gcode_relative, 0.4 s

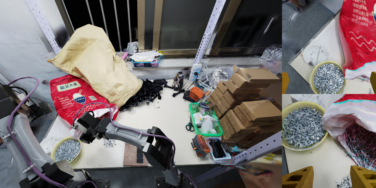R 225 253 183, 23 64 -73, 95 -31 2, 40. L 235 443 354, 46 41 -79, 67 -74 0, 93. Camera -91 -50 827, 69 -1 -72, -3 -100 -1

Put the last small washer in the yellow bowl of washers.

T1 G91 G1 X0.2 Y0.5 Z-0.6 A0.0 B0.0 C0.0 S40.4
